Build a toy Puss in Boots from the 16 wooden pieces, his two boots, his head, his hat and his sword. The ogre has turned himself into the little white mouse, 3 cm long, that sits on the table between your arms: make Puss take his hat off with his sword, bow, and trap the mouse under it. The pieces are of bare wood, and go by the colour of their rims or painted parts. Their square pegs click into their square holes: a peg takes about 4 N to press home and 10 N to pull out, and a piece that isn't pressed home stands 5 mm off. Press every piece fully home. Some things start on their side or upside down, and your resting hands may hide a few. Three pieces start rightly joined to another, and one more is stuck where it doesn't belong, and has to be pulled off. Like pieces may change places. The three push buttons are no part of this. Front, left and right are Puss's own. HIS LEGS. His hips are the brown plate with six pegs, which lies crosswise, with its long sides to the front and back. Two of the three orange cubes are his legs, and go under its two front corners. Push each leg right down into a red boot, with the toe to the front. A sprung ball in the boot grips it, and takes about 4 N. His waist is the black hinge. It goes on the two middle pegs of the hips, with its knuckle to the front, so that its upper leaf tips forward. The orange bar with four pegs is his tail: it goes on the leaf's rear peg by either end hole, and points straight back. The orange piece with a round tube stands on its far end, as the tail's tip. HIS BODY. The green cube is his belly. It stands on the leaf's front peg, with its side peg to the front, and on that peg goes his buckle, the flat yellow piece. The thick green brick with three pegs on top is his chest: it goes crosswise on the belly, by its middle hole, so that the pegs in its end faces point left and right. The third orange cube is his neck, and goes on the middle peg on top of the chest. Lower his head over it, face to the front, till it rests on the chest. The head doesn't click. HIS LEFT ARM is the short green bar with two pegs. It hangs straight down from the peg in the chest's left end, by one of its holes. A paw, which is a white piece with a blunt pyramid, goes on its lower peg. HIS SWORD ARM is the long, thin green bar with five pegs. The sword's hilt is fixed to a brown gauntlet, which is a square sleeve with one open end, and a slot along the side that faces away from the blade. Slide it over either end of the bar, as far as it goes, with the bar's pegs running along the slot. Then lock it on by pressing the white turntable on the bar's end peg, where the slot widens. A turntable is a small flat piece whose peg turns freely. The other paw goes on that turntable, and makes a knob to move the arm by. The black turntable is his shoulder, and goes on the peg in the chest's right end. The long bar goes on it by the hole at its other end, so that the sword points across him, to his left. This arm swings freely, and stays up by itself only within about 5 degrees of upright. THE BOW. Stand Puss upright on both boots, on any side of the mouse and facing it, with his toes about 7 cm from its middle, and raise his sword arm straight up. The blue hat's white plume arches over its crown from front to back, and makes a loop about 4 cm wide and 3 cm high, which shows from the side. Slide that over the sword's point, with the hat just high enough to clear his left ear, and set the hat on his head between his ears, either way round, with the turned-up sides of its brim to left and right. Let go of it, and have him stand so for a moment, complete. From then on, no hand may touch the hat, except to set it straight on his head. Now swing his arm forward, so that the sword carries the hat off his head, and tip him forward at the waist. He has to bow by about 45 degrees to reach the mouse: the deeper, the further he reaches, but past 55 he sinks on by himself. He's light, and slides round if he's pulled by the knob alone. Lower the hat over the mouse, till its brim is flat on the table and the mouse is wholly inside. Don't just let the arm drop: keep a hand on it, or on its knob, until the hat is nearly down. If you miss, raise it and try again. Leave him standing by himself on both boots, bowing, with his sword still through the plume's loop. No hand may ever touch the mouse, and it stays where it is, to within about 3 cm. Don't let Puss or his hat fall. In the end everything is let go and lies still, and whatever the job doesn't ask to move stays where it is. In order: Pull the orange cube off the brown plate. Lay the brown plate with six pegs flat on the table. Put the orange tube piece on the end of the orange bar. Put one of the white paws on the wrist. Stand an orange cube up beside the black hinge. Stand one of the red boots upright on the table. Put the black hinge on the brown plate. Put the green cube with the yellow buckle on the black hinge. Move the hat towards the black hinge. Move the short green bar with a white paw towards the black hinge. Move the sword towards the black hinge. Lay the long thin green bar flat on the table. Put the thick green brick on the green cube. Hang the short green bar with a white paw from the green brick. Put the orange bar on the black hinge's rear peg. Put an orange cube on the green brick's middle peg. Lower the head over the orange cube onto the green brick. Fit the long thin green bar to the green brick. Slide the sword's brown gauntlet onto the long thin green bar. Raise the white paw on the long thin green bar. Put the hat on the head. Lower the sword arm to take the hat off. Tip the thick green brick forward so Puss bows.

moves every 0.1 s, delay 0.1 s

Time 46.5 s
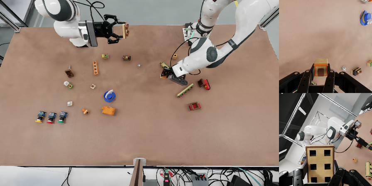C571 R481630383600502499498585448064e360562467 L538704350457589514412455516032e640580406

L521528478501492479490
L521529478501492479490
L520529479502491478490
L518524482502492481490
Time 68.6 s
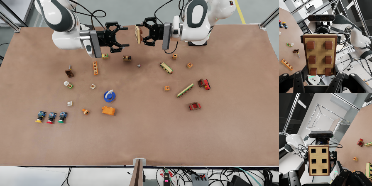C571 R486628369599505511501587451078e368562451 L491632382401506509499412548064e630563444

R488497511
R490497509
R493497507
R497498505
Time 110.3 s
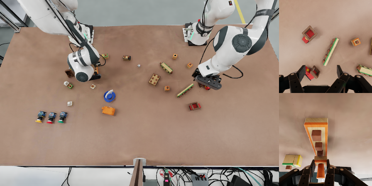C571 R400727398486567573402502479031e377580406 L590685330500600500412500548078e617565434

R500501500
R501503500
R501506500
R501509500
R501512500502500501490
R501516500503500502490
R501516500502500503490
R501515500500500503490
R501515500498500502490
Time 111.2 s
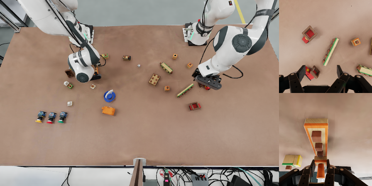C571 R400727398486566574402502479031e378580405 L590685330500600500412500548078e617565434

R501515500496500501490
R501515500496500500490
R501515500496500498490
R501515500498500497490
R501515500499500497490
R501515500500500497490
R501515500501500498490
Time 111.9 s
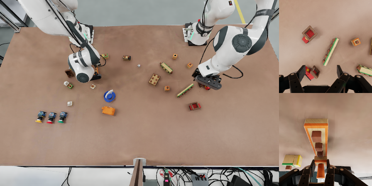C571 R400727398486566574402502479031e378580405 L590685330500600500412500548078e617565434

R501515500501500500490
R501515500502500501490
R501515500500500501490
R501515500499500500490
R501510500
R501505500
R501501500
R501497500
R501497500
R501497500
R500499501
R500500501
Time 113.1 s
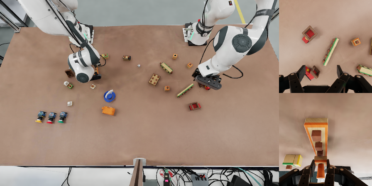C571 R400726398486566573402502479031e378580405 L590685330500600500412500548078e617565434

hold
hold
hold
hold
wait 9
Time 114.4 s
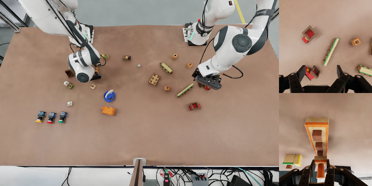C571 R400726398486566573402503479031e378580406 L590685330500600500412500548078e617565434

hold
hold
hold
hold
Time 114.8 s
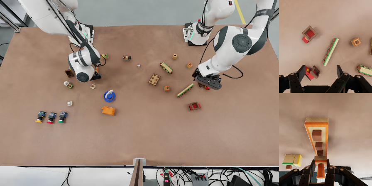C571 R400726398486567573402502479031e378580406 L590685330500600500412500548078e617565434

R500497499
R499494499
R499490500
R499487500
R499488501
R499489502
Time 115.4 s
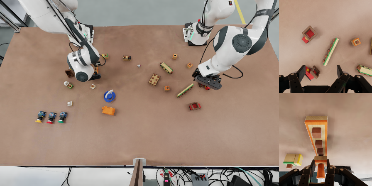C571 R400725397486568572402502479031e378579407 L590685330500600500412500548078e617565434

R499493503
R500496503
R500497503
R500498503
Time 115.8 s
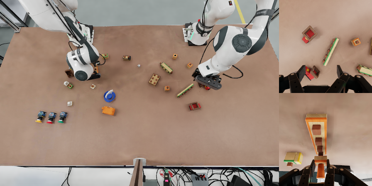C571 R400724398486568572402502479031e377578408 L590685330500600500412500548078e617565434

R500498502
R500498502
R501498502
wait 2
R502500498
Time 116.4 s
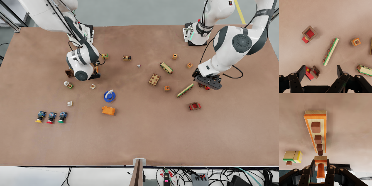C571 R399723399485567573402502479031e377578408 L590685330500600500412500548078e617565434

R502500498
R502500498
R502501498
R501501498
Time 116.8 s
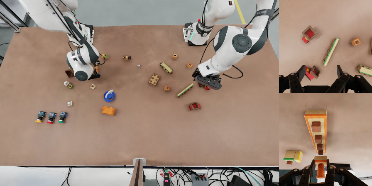C571 R399723398486567573402502479031e377578408 L590685330500600500412500548078e617565434

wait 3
R500502500
R501505499497500500490
R501508498494500499490
R501508498494500499490
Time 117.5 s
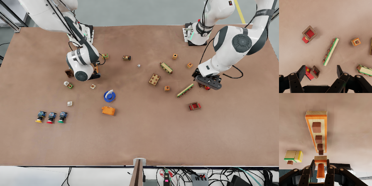C571 R400723398486567572402502479031e377578408 L590685330500600500412500548078e617565434

R501507500495500500490
R500505503497499500490
R499504503497499500490
R499504503497500500490
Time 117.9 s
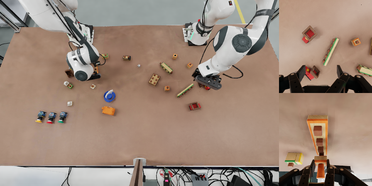C571 R400724397486569571402502479031e377578408 L590685330500600500412500548078e617565434

R499504502497500500490
R498503503
R499501502
hold
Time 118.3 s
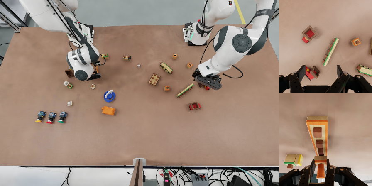C571 R400725397487570571402502479031e377578409 L590685330500600500412500548078e617565434

hold
hold
hold
hold
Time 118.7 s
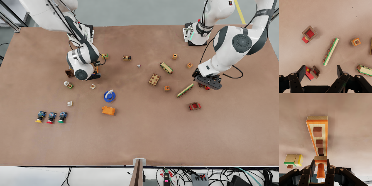C571 R400725397487570570402502479031e377578409 L590685330500600500412500548078e617565434

hold
hold
hold
R500498498
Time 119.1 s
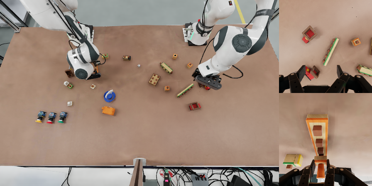C571 R400725398486571570402502479031e377577409 L590685330500600500412500548078e617565434

R499499498
R499499498
R499499498
R499499498
R499499498
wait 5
R501501500
hold
R501502500
R501503500
R501504500
R501505500
R501506500
R501506500
R501506500
R501506500
R501506500
R501506500
R501506500
R500506499
R500505499
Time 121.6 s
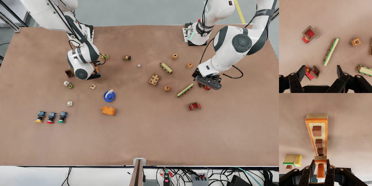C571 R400726398486571570402502479031e378578409 L590685330500600500412500548078e617565434

R500503498
hold
hold
hold
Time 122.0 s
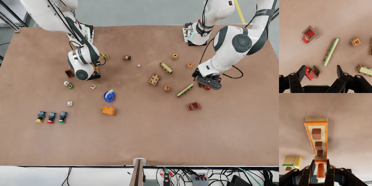C571 R400727398487570570402502479031e378578408 L590685330500600500412500548078e617565434

R500501499
R500503499
R500505499
R500507499
R500510499
R500512499
R500511499
R500509499
R500509499
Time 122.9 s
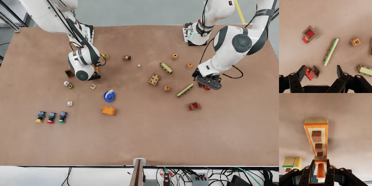C571 R400728398487570570402502480031e378579407 L590685330500600500412500548078e617565434

R500509499
R500509499
R500509499
R500505499
R500501499
R500497499
R499493499
R499493499
R499493499
R499494500
R499496501
R498496502
R498496502
R498496502
R498496502
R498496502
R498496502
R498496502
R498496503
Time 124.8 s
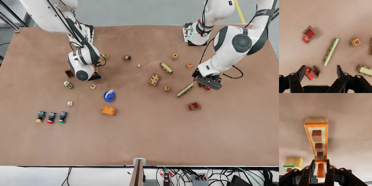C571 R401727397487571570402502479031e378579408 L590685330500600500412500548078e617565434

R498497503
R497498504
R498499503
R498499502
